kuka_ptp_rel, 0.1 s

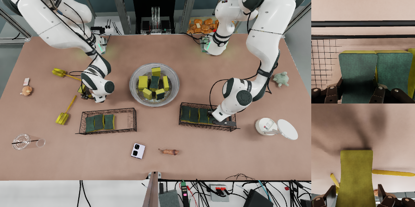R joints -1 28 25 -123 -47 98 -17, 414 -511 72, -23 -76 -61, 96 -28 -1, 77. L joints -6 31 -6 -112 5 144 -7, 606 414 40, -2 -1 -100, -13 -99 1, 50. Camera 829 25 931, -34 -1 -94, 0 100 -1

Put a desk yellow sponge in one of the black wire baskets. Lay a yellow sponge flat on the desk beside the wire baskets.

R: PTP_REL {A1 0.20, A2 -0.21, A3 -0.15, A4 -0.07, A5 0.16, A6 0.05, A7 -0.09}
R: GRIP(76.9)
L: PTP_REL {A1 0.01, A2 -0.07, A3 0.02, A4 -0.12, A5 0.07, A6 0.05, A7 -0.05}
L: GRIP(65.3)
